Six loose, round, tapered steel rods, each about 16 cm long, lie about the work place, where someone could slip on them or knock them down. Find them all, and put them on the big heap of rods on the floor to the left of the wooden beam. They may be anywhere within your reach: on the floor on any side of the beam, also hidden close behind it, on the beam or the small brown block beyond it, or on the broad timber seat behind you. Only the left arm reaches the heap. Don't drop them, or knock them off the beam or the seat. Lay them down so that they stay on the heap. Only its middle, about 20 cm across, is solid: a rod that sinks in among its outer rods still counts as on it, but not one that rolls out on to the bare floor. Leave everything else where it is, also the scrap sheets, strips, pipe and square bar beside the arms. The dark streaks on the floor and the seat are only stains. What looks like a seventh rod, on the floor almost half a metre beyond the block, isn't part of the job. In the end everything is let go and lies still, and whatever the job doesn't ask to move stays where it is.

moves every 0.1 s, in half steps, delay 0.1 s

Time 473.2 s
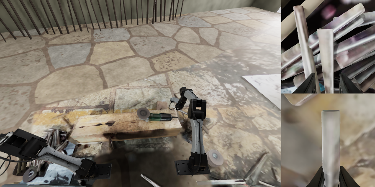C549 R594738404490599498556507583017 L317723308491599504520498598029

R489350537523514520490 L589456521500526480512
R493360540525512516490 L573474520501522482519
R487352539527514514490 L575482520501520482513
R479348533525514514490 L581486518502522480507
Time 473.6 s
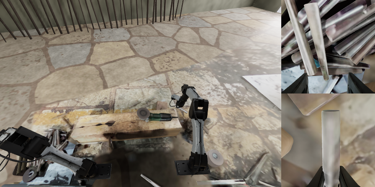C549 R591728407483599503558508581017 L326716310496600504529497596052

R468346524523516516490 L597480520502524478513
R458346519521516518490 L598472526504526478513
R451344516521516518490 L598468528506526480507
R441346513519514517490 L600470524506524478500
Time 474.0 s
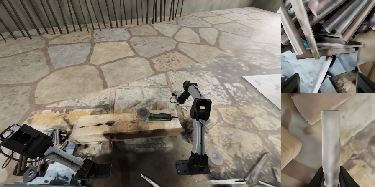C549 R588716408479597508564508577017 L339711313504600504539494592065

R431348509519514517490 L603474522506524476500
R429350507519514517490 L603476522506524476500
R430350501519514517490 L603476522506524474500
R430352499519514517490 L605476522506524474500
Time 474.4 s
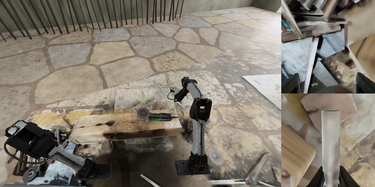C549 R579704407475596511567510574017 L352706316512599505548490587065

R428358492517516519490 L605474520508524475500
R427364490515516519490 L609476518508524475500
R423370486512516521490 L609474518508524475500
R421374482510516521490 L607474520508524475500
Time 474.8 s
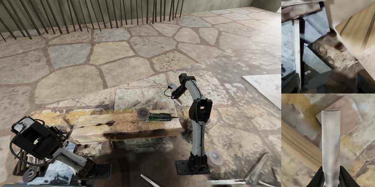C549 R569693405471595513570512570017 L366701319520598506556483581065

R419378478510516523490 L607474518508524473500
R417376478510518523490 L607474516508522473500
R416378473510518525490 L609474514508522473500
R414384469508518525490 L609474514508522473500
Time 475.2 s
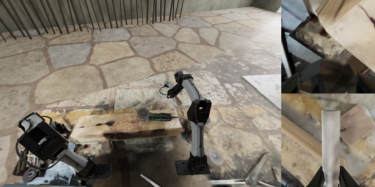C549 R557685401467593513574517565017 L379696323528596506563476574065

R413396463506518527490 L609474514508522473500
R413402461504518528490 L609474514510520471500
R413408461504518528490 L609474512510520471500
R412406467506520531490 L610472510510520471500
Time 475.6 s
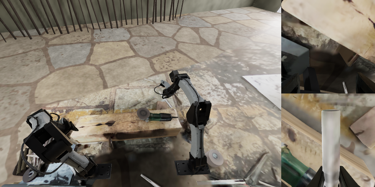C549 R545679393462592510577526559017 L393692326536593507569468565065

R412408467508520531490 L610472510510520471500
R410408465508518531490 L610472510510520471500
R410408465506518531490 L610472510510518471500
R410408465506518533490 L610472510510518471500
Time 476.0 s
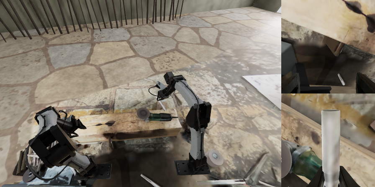C549 R533676385457590508579533551017 L407687328544589508573459554065

R410412465506518533490 L610472508510518469500
R413414461504516532490 L608472508510516469500
R411414461504516532490 L606474506510514469500
R409412461503516534490 L606472508510514469500
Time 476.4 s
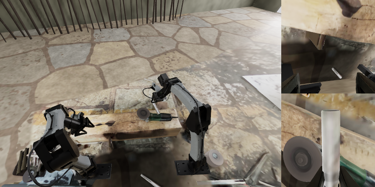C549 R521674377453588506580540544017 L422683330552585509575449542065

R411416459503516534490 L606472508512514469500
R411416459503516536490 L606470510512512469500
R411418459501516536490 L604472510512512471500
R409418461501516538490 L599470514514512471500
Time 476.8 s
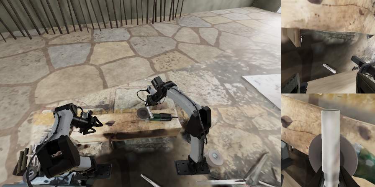C549 R510673368449586504581547536017 L437679330561579508574440530065

R407424461499516538490 L599472516516512471500
R407428459499516540490 L597472516516512469500
R409434461497516542490 L597472516518512469500
R409438463497516542490 L595472517518512469500
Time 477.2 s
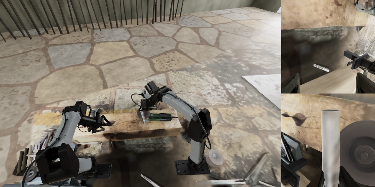C549 R499675358444583500580554526017 L451675331568572509570431518065

R408446469494516546490 L587476519518510471500
R408450473494516548490 L577478520516508473500
R427438488501512544490 L551484518512504477500
R430434497503512544490 L539488517510504481500
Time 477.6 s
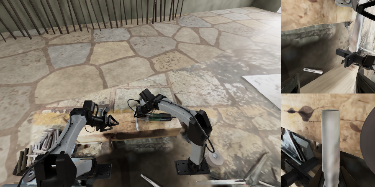C549 R490683350440580496579560514017 L462672331575566510565424508065

R432428503505512544490 L533492515507504483500
R434434501503510544490 L533494511507506485500
R434434497503506542490 L527494508505504486500
R436426501503504542490 L519494508503504488500
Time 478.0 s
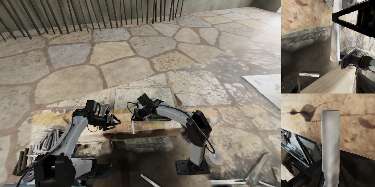C549 R485687347435576497576565505017 L465671333577563512563422505065

R439424507505504542490 L514496505503504488500
R445424510505502540490 L512498503501504490500
R451428510507500537490 L512498503501504490500
R451428510507500535490 L512500503501504490500
